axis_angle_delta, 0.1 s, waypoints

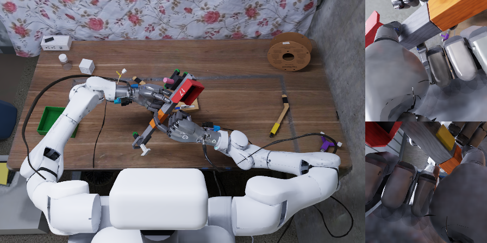R 426 39 273, 83 56 2, 41 -57 -71, 47, tips -58 -134 237, -55 -191 237, -23 -145 131, -4 -146 130, 13 -153 123. L 451 6 305, -69 -69 22, 33 -57 -75, 26, tips -58 155 217, -61 192 217, -29 158 121, -10 158 117, 5 162 110. Camera -166 -42 1252, 50 1 -87, 1 -100 0

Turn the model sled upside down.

right position: 0.0 -0.1 -0.5; rotation: -0.44 0.84 -0.31 1.0; gripper: 5.0; thumb: 0.0 0.0 0.0; index: 0.0 0.0 0.0
left position: -0.1 0.0 0.2; rotation: -0.48 -0.88 0.02 0.6; gripper: 0.0; thumb: 0.0 0.0 0.0; index: 0.0 -0.1 0.0
